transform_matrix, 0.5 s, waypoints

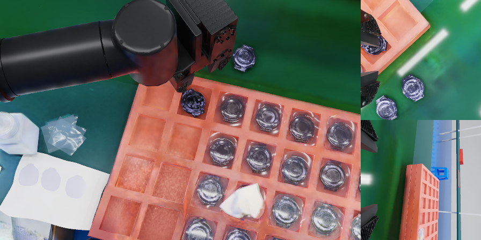R 477 -324 156, 92 28 -29, 28 -96 -3, 82. L 485 47 64, -1 -2 -100, 72 -69 0, 42. Camera 205 19 813, 24 6 -97, 23 -97 0
right matrix: 0.287 0.278 0.917 0.477 0.051 -0.960 0.276 -0.324 0.957 -0.033 -0.290 0.156; gripper: 0.082
left matrix: 0.694 0.720 -0.014 0.485 0.720 -0.694 -0.015 0.047 -0.021 0.000 -1.000 0.064; gripper: 0.042

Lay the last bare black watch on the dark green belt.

left matrix: 0.678 0.735 -0.013 0.452 0.735 -0.678 -0.016 0.048 -0.021 0.001 -1.000 0.060
